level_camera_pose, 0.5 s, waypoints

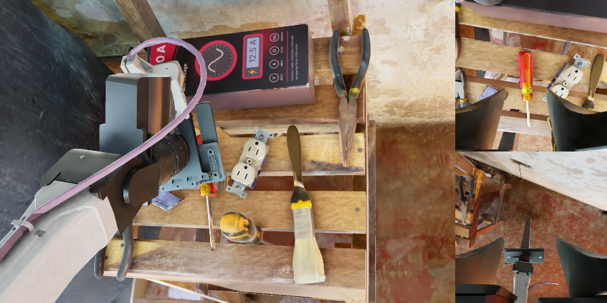R 278 370 351, -12 90 43, 97 1 26, 87. L -239 627 194, -3 88 47, 100 0 8, 66. Camera 685, -28 91 30, 96 29 0
R570592338488590543597501526087 L440657298497588547600500508066

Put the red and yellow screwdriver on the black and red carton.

L440663299495588548599500510042
